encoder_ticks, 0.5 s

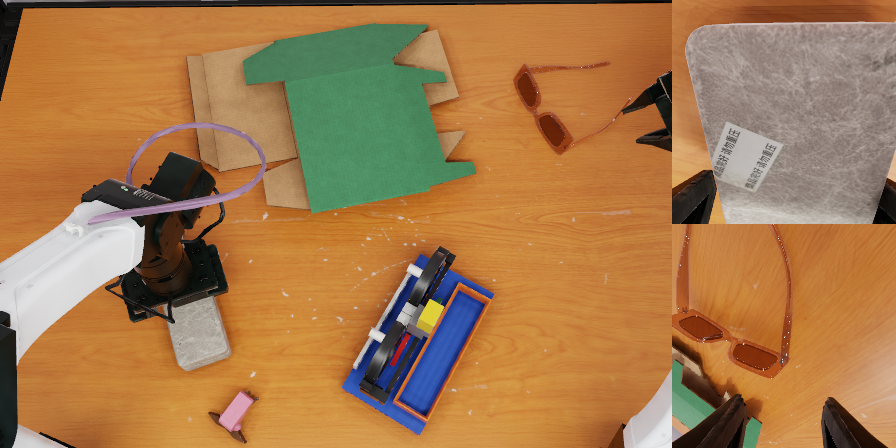R joints -21 129 115 -70 -28 38, 460 -393 100, 25 41 -88, -78 -45 -43, 41. L joints -21 95 56 -53 0 -41, 243 209 26, -4 2 -100, 34 -94 -3, 76. Camera -7 -6 850, 40 2 -92, 0 -100 -2
1809,3518,3360,1251,1732,2476,41,1807,3125,2682,1444,2046,1581,76

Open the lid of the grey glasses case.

1809,3518,3360,1251,1732,2476,41,1808,3113,2703,1436,2055,1576,76
